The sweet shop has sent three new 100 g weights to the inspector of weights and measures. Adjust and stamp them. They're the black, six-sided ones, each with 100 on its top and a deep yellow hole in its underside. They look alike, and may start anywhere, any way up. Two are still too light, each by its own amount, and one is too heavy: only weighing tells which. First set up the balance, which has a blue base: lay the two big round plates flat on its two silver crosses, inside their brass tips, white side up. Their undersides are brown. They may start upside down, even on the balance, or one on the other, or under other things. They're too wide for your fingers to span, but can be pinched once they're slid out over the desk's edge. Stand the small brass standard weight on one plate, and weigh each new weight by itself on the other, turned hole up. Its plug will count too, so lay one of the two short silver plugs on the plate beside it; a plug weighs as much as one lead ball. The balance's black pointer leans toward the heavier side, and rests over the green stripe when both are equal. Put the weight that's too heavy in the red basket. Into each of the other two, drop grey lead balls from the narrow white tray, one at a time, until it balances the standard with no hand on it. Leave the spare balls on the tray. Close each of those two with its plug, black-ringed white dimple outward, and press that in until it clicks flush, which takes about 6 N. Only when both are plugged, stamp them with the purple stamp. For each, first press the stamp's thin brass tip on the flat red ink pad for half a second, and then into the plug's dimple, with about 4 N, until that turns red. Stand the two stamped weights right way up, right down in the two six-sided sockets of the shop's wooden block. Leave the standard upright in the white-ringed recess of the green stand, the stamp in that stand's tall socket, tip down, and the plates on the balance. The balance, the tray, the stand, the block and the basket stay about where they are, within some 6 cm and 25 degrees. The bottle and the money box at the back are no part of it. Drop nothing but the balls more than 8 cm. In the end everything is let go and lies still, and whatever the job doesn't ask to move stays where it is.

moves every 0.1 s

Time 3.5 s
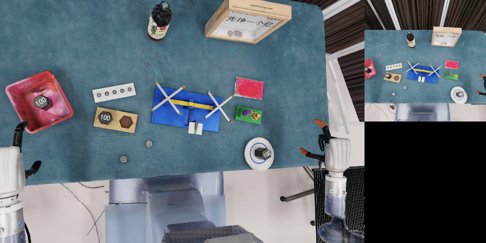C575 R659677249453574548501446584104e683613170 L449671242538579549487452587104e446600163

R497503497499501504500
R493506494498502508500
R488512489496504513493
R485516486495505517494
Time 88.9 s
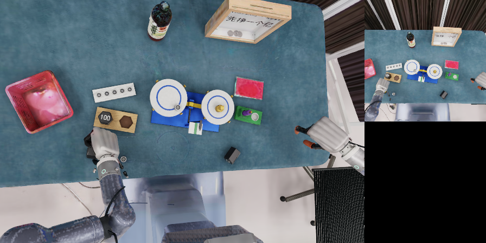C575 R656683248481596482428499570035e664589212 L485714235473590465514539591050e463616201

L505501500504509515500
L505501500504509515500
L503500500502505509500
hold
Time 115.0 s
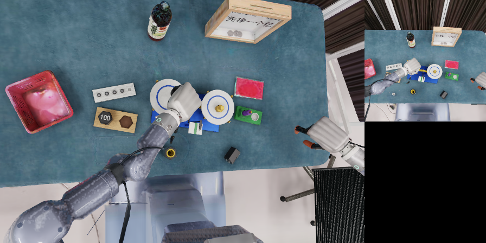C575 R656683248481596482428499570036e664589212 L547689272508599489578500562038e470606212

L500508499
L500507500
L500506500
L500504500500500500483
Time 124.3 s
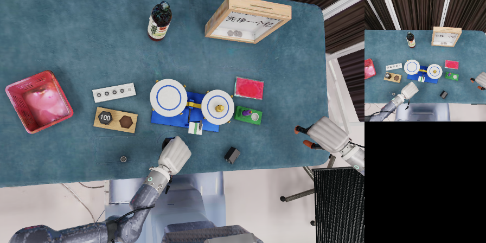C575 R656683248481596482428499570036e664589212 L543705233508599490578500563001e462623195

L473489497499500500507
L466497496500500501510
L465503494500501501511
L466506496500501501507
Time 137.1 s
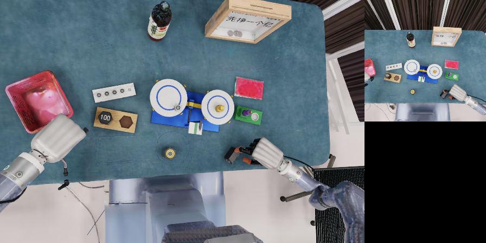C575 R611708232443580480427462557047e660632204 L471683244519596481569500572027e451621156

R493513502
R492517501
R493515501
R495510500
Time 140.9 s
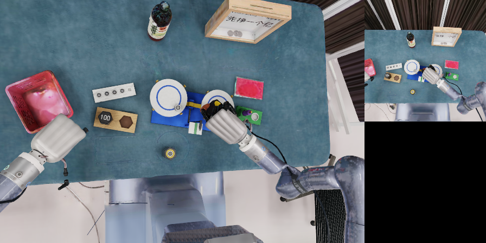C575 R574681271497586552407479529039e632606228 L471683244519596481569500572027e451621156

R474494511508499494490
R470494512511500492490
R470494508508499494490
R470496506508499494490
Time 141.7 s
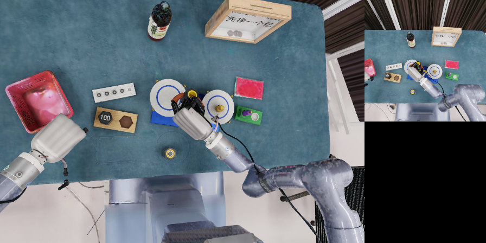C575 R552678278513565575403493523039e612611228 L471683244519596481569500572027e451621156

R474503502508499495490
R478508502507500495490
R477511507510500492490
R481509502506499495490
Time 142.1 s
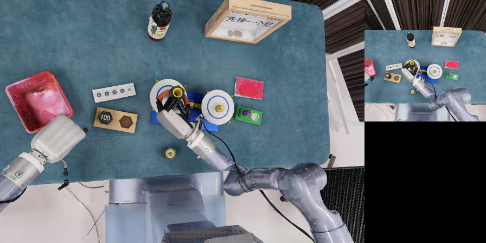C575 R542680280518553583402499522039e603617224 L471683244519596481569500572027e451621156

R489512500503499497490
R492515503504500497490
R495516500
R499513498
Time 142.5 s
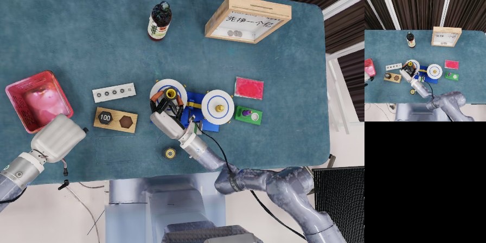C575 R540686280519549585402501522039e600623222 L471683244519596481569500572027e451621156

R501506500500500500514e505508498
R500502500500500500506e505504500
hold
hold
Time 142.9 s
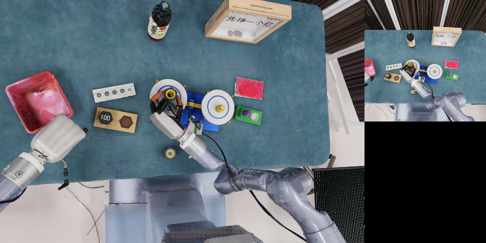C575 R540686280519549585402501522040e601625221 L471683244519596481569500572028e451621156

hold
hold
R501500500500500500513
R501500499500500500513
R499489495500500500508
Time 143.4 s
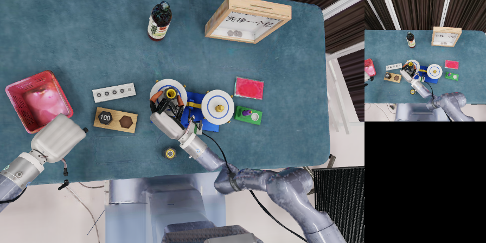C575 R540686280520549585402502522046e601624221 L471683244519596481569500572028e451621156

R498478490500500500505
R497482494
R499494499
hold
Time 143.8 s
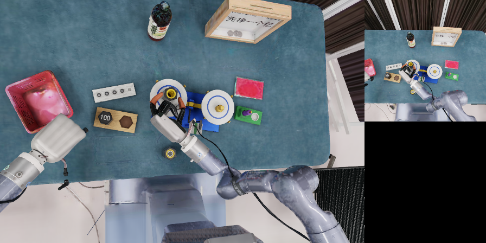C575 R539681278520549585402501522047e602619224 L471683244519596481569500572028e451622156

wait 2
R508492497497501502500 L506504507501500501500
R517485494495502503500 L512508514502500502500
R525478495494503505500 L519512520503501502500
R530478495492504505500 L520514522503500503500
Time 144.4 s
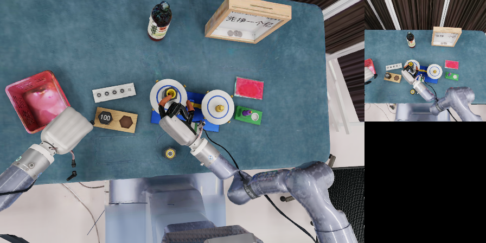C575 R546676275519557580403499524047e607613227 L475686251516598485569500572028e452624159

R530478495492504505500 L520514522503500503500
R532483494492504506500 L520514523503501503500
R534488492492504506500 L521514524503501503500
R536491492491505505500 L521515524503500503500
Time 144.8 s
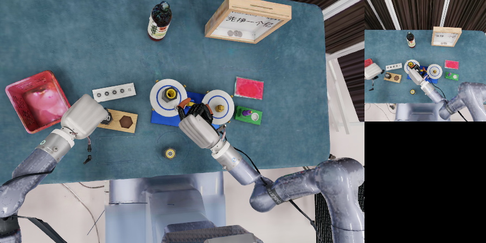C575 R559670272518568571405495530047e618604229 L483692261511599489569500572028e454629166

R536496492491505505500 L520515523502500503496
R537500492491504506500 L520515523502500503500
R538503491491504505500 L520515523503500503500
R524501496495503502500 L513510513
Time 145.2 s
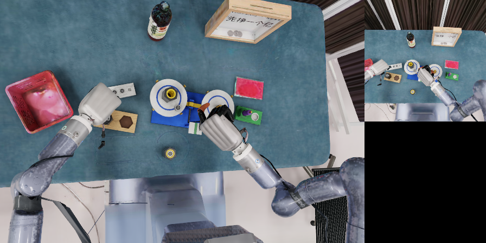C575 R573670269517578560407492536047e629599229 L491697270508599492569500572028e458633174

R523502496495503503500 L513510514502500502500
R529504492492503505500 L515514520503500503500
R538506491490505505500 L521515522503501502500
R524503495494503503500 L513509513
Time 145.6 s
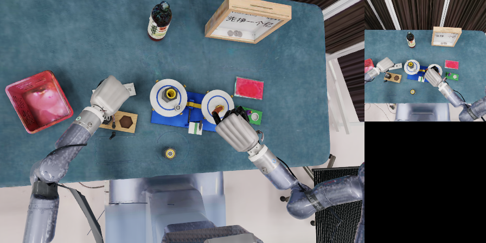C575 R584672266514585550409490541047e638595227 L496702277505600496570500572028e463637180

R524502495495503502500 L512511512501500501500
R529503491492503504500 L512517517502499503500
R538504491491504504500 L517519519503500503500
R525501496495503502500 L511511512
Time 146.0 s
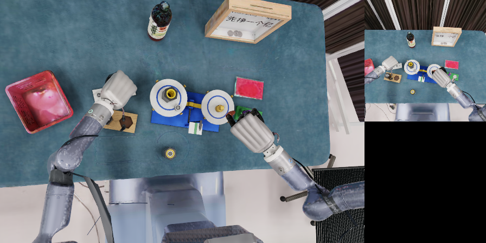C575 R595673264511591540412490546047e647591223 L501709284501600499570501572028e469641185

R524502495495503502500 L508508507
R529504491492503505500 L505510508501500501500
R539505491491504504500e525484481 L509512508
R526502497495503502500 L507507505
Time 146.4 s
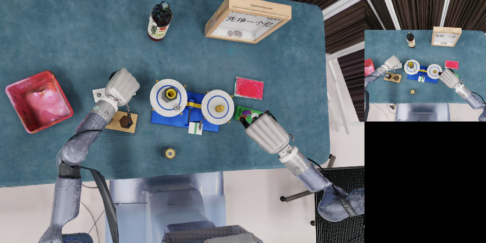C575 R606674260506596529414490551047e654586218 L503713287499600499570501572028e473644188

R526503496495503501500 L504502501
R529505492492503504500 L501500500
R539507492492504503500
R525504496496502501500
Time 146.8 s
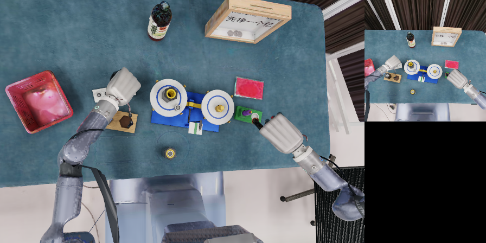C575 R617676258502598518417491555047e659582214 L503713287500600499570501572028e474644188

R525503495495503502500
R529504492492503505500
R540506492492504503500
R525504496495502501500
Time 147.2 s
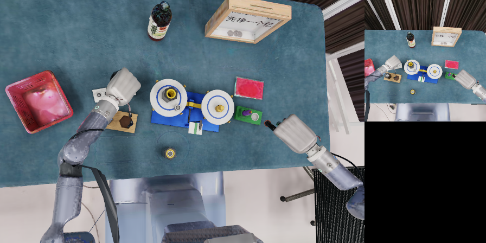C575 R628678255496600507420493560047e662580210 L503713287500600499570501572028e474644188

R524503495495502501500
R529503492492503504500
R539504491492504504500
R525502495496502502500 Le496496501
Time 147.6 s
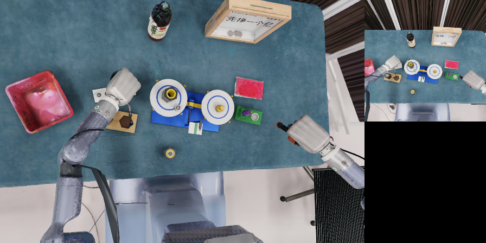C575 R639680252491599496423495564047e664580208 L504713287500600500570500572028e474644188

R523503495496502501500 Le496496501
R523504494493502504500
R527505494494502502500
R521504494496501501500
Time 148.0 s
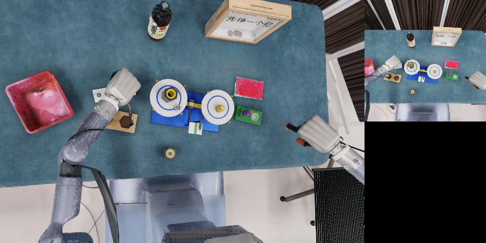C575 R648681250486598488426498567047e666581207 L503713287500600499569500572028e473643188

R515503495496501502500
R512503496497501502500
R510503497498501501500
R509503496498501501500
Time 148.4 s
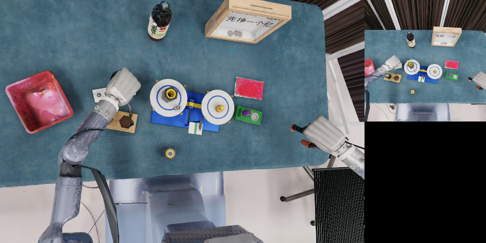C575 R653682249484597485427499569047e667583206 L503713287500600499570500572028e473643188

R507502497498501501500
R507503497498501501500
R507502498498500501500
R507502497498500501500
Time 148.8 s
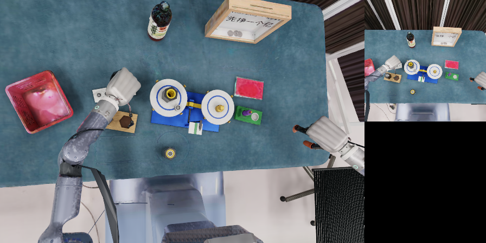C575 R656682249482597482428499569047e668585206 L503713287500600499570500572028e473643189

R504502498
R502502498
hold
hold
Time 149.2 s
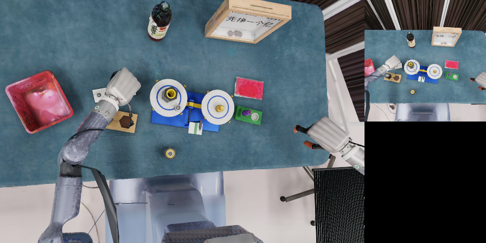C575 R657683248482597482428500569047e668586206 L503713287500600499570500572028e473643189

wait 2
L500507500
L500513500
L501510499
L502505500500499499487
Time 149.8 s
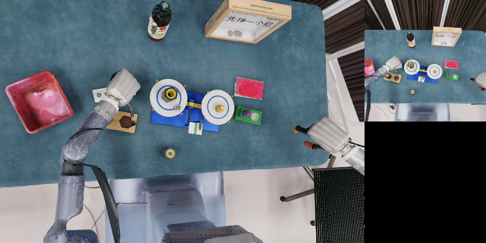C575 R657683248482597481428500569047e668586206 L503716287499600500570501572024e475645189

L501503500500499500487
L500503499500499500483
L499501500500500500488
L500501499500500499492
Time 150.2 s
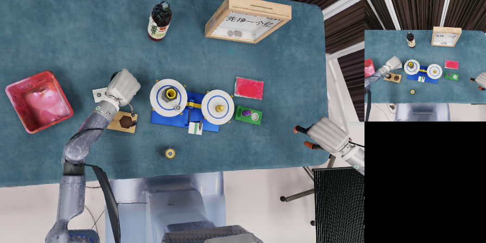C575 R657683248482597481428500569047e668586206 L503717287499600500570500572013e476645189

L500501499500500500492
L500501499499499500492
L500491500
L500481499
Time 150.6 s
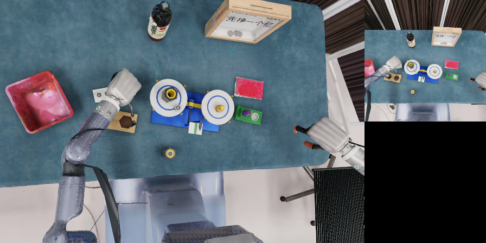C575 R657683248482597481428500569047e668586206 L504714287501600499569500573013e475644189

L498486501
L497497500
hold
hold
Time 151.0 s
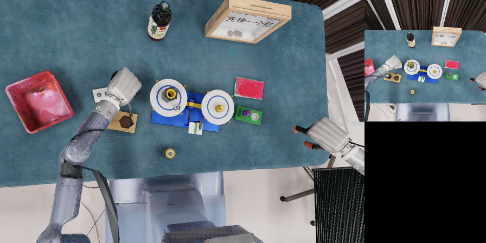C575 R657683248482597481428500569047e668586206 L504712287499600500569501572013e471642188

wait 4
L506490499500502500492
L512480498500503500492
L520467498501505500492
L525459497501507501492
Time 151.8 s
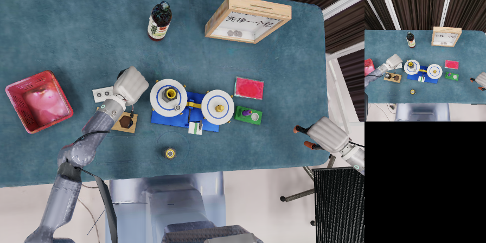C575 R657683248482597481428500569047e668586206 L511702286502600499572500569013e466635190

L529455498502508502492
L530455499502508502492
L532457498502509502492
L534459497502509502492
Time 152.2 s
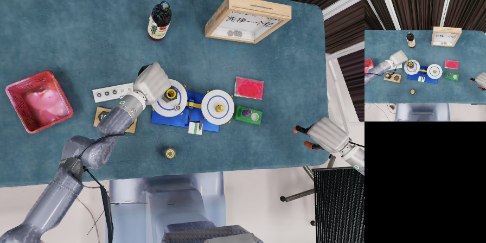C575 R657683248482597481428500569047e668586206 L524684285501600500579500561013e461616198

L533471493501508501492
L531480491501507501492
L525489491500506501492
L520498494501505501492
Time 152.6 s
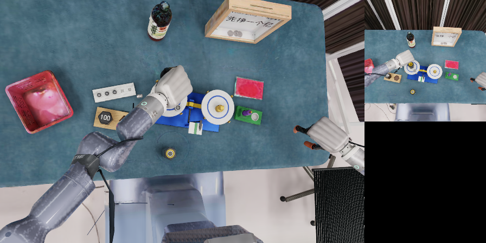C575 R657683248482597481428500569047e668586206 L536676282500600501585500553013e463604205

L516508494
L511511495
L504509499e501513500
L501506501500501500514e499513497
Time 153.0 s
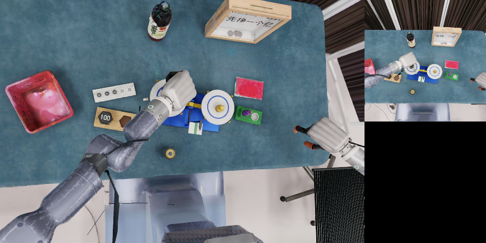C575 R657683248482597481428500569047e668586206 L539680281498600502586501551013e465604207

L502502499497499498506
hold
hold
hold
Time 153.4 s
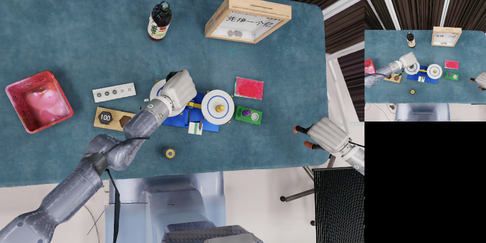C575 R657683248482597481428500569047e668586206 L539680281499600500586501552013e465606207

hold
L500499500500500500511
L500498500500500500511
L500486500500500500507
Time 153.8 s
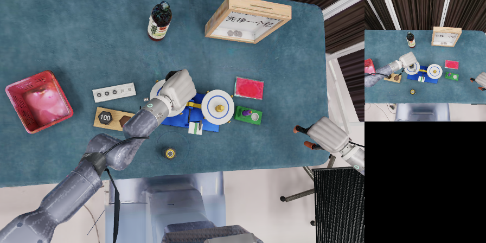C575 R657683248482597481428500569047e668586206 L539679281499600500586501552018e465604207

L501475499
L501482501
L500495500
hold
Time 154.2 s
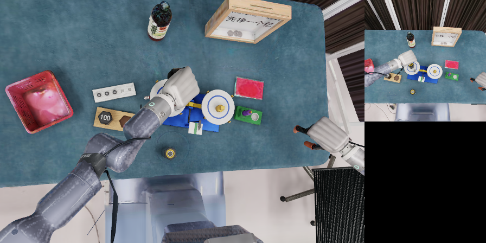C575 R657683248482597481428500569047e668586206 L539674281499600500586500552019e465599207

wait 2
L489504501500498499500
L477508503500495499500
L470513504500493500500
L469516505500493500500
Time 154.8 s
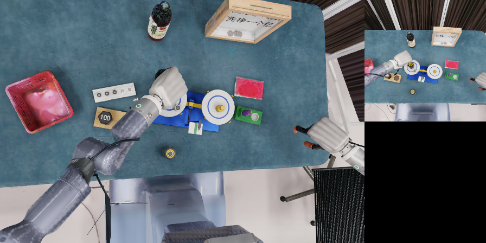C575 R657683248482597481428500569047e668586206 L530678282500600500582500557019e461603203

L469518506500492500500
L481511504500495500500
L484513503501496500500
L480520504501494500500
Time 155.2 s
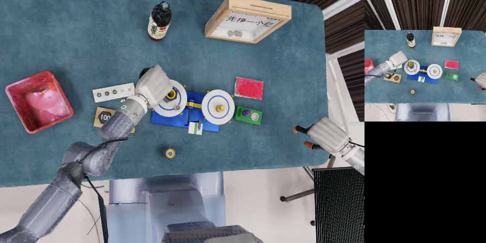C575 R657683248482597481428500569047e668586206 L521684283500600500577500564019e459610198

L474527503499493500500
L484516503500496499500
L485518503500495499500
L482523504500494500500
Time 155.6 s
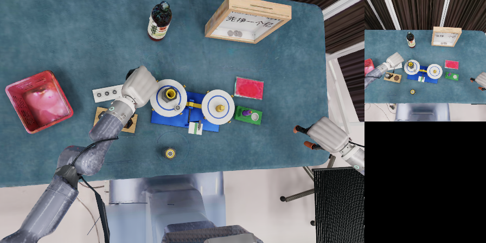C575 R657683248482597481428500569048e668586206 L513693284500600500572500569019e459621193

L477529503500493500500
L486518502500495499500
L487518501499495499500
L484519504500495500500
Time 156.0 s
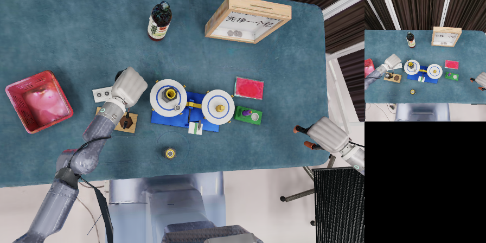C575 R657683248482597481428500569048e668586206 L506702285499600500567500574019e462631189

L483522501500494500500
L488516501500495499500
L491512501499497499500
L492510502500497499500
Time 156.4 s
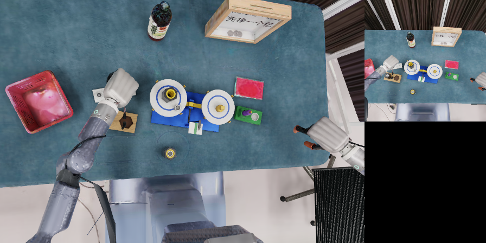C575 R657683248482597481428500569048e668586206 L501708285499600500563500578019e466638185

L493509501
L495508500499498499500
L495506501499498500500
L496505501500498500500
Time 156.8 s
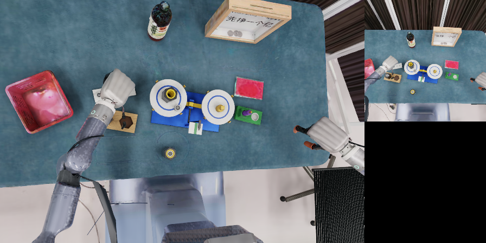C575 R657683248482597481428500569048e668586206 L499711285500600499561501579019e468641185

L496505501
L495506501500498500500
L496504501
L498501500
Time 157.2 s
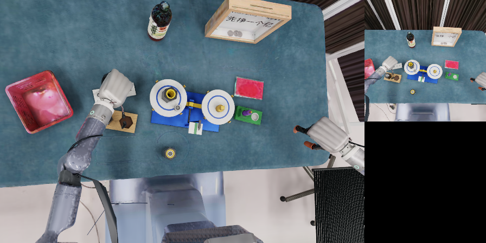C575 R657683248482597481428500569048e668586206 L498713285499600500560501580019e470643184

hold
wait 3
L499508501
L500514501
L502510500
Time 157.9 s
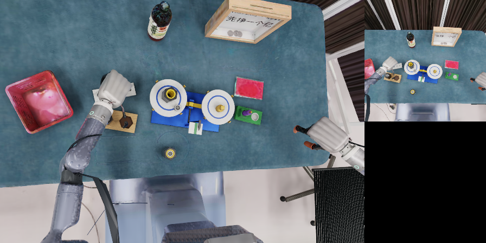C575 R657683248482597481428500569048e668586206 L497716286499600500560501580019e472645184

L503504500500500498491
L501503501500500499491
L501502500500499499484
L501500500500500500487
